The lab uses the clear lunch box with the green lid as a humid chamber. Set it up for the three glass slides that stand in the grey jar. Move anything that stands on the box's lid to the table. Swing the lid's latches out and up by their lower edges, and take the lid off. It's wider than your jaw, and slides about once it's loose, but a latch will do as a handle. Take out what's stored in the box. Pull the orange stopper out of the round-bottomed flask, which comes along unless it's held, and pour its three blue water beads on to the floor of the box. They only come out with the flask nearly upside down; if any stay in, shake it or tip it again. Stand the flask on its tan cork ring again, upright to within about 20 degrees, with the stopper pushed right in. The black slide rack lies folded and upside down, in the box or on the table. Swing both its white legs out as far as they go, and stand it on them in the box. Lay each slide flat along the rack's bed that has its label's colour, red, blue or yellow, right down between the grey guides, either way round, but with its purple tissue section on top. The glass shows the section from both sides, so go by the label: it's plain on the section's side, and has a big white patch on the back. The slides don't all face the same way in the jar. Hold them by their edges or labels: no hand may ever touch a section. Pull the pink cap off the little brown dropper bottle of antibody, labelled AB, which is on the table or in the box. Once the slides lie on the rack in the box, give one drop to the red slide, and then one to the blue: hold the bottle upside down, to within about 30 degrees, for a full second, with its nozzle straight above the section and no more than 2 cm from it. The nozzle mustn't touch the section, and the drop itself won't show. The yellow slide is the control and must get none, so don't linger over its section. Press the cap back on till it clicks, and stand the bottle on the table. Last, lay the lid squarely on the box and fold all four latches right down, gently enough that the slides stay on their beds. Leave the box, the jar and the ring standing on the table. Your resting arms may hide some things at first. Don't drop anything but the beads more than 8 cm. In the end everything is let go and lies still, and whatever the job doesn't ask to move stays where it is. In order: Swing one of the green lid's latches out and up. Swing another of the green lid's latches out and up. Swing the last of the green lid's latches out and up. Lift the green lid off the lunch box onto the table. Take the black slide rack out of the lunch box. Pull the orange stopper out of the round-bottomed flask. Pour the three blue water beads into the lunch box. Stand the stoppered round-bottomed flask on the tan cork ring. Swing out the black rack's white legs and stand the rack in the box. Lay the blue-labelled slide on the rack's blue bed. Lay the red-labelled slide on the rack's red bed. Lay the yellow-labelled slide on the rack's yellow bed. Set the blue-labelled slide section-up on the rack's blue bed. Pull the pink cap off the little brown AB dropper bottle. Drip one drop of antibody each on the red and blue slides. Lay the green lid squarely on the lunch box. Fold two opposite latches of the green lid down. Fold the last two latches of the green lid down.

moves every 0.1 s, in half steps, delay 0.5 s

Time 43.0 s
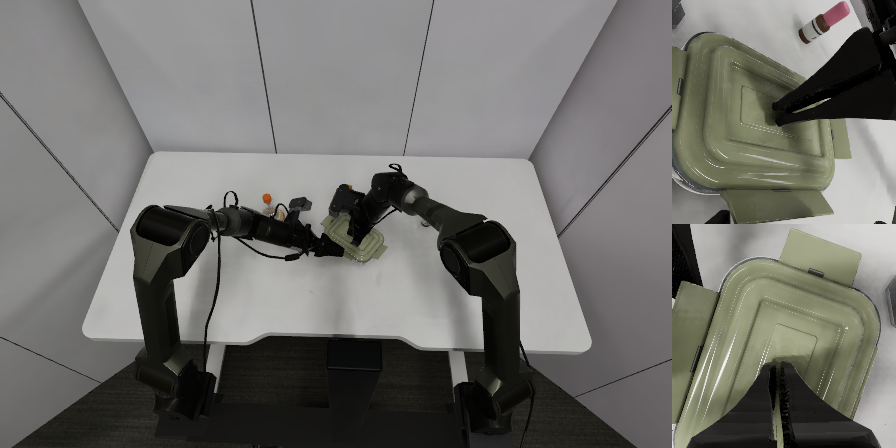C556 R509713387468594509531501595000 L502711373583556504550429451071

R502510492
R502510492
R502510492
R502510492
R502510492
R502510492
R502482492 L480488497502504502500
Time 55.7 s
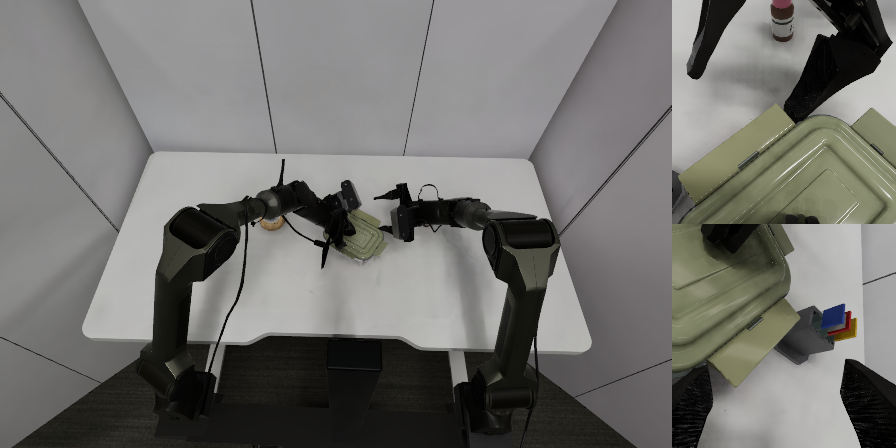C556 R527710401426556538484431570070 L513714387559579515523501403000

R504516498 L497512488
R506520498498500494500 L499510488
R504518498498500494500 L499510490
R524504491496502496500 L497484490
R545490484494504498500 L499458488
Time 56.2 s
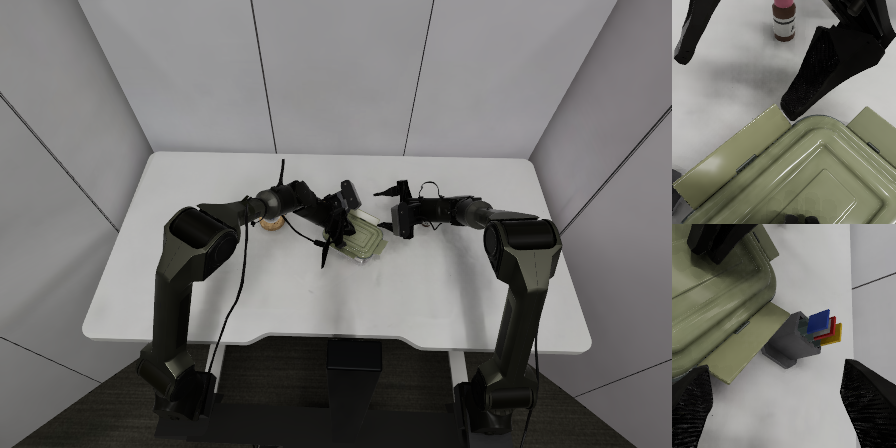C556 R526707402425553539486429569070 L513714388559579515524501403000

R543480472484512505500 L501444478490494507500
R530474464477518513500 L506430470484488509500
R514476459473522519500 L510426469482478509500
R506480458471524524500 L515422473482470509500
R506484460469526524500 L511428479486464509540
R506488462467528524500 L505434482489462511540
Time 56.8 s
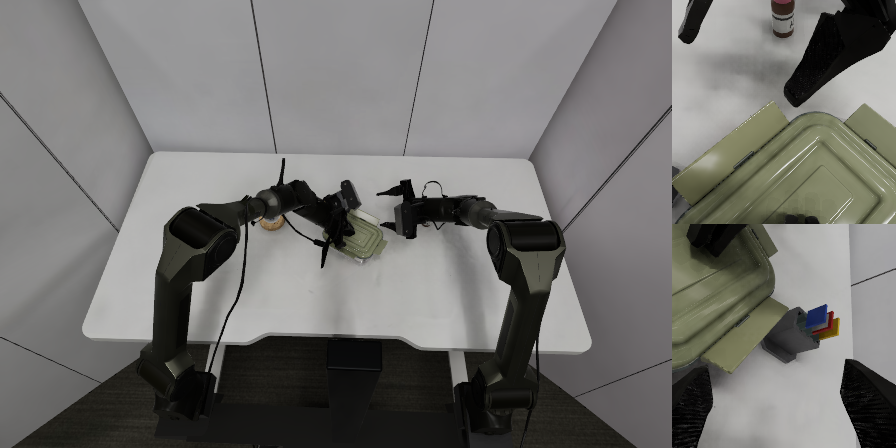C556 R529706401425554540487430571070 L512714386557581513524499403000

R506496460467526524494 L499442486491462512540
R508504460467526524494 L495446488493462512540
R508514460465526522500 L491454490495462512540
R508518458465524522500 L490458491497460512540
R508524458463524520500 L488462493501460514523
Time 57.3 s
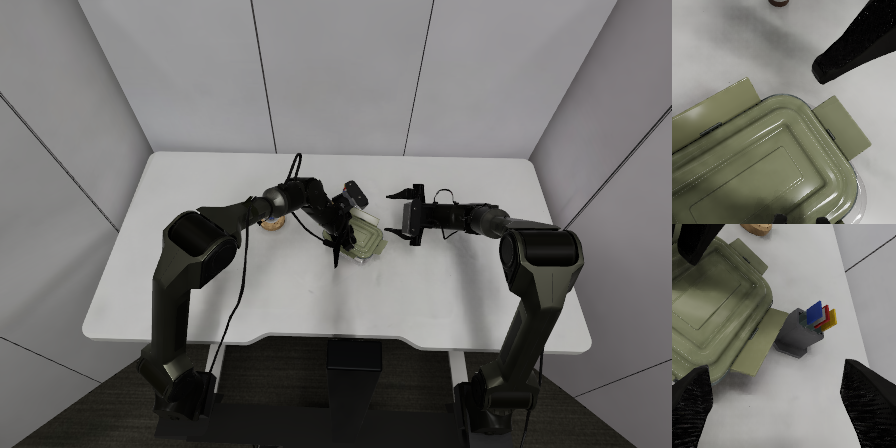C556 R531701394425551542508444583070 L512710378544589507540487409021

R508526458465524518500 L486464495503460514509
R506520470475516513500 L494460502504472506500
R507518472479514511500 L494458504506476504500
R507516474478514509500 L494458506508478504500
R505516472478514509500 L496458506508476504500
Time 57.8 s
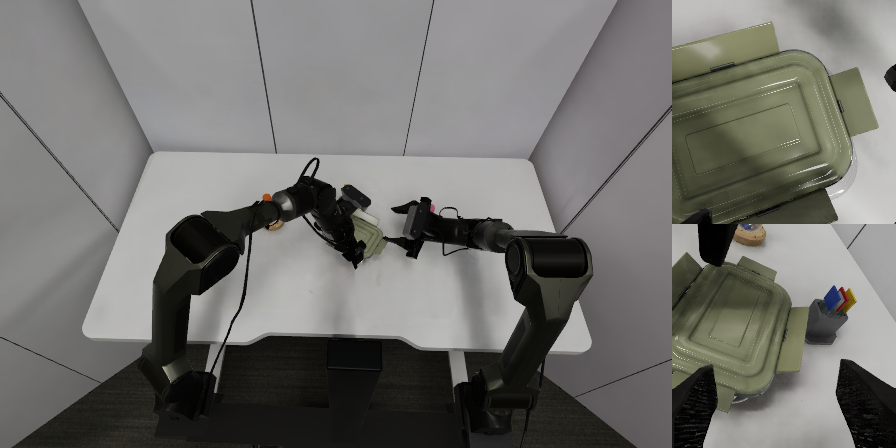C556 R532702386425550543530468590065 L508711373527596506564487424095

R505514478482510507500 L498458508510482501500
R505514480486508507500 L502456508510484499500
R505512480488508505500 L505456510510486497500
R505512478486508505500 L503458510510484497500
R505512480486508507500 L503458510510484497500
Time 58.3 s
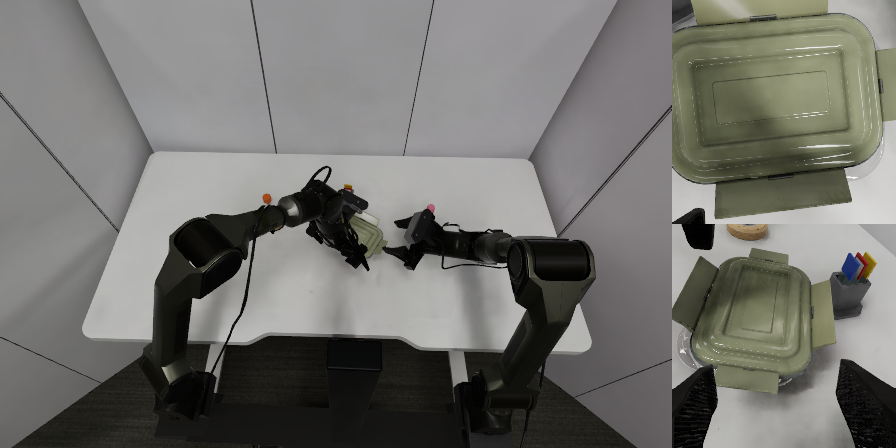C556 R533706380426551543543487589065 L504712371514599508578494438099

R505512480488508505500 L503458510510486497500
R505508486492506502500 L507458510510492495500
R503506490496504502500 L509458510510496493500
R504504494 L512456509510498491500
R504504494 L512456509510498491500
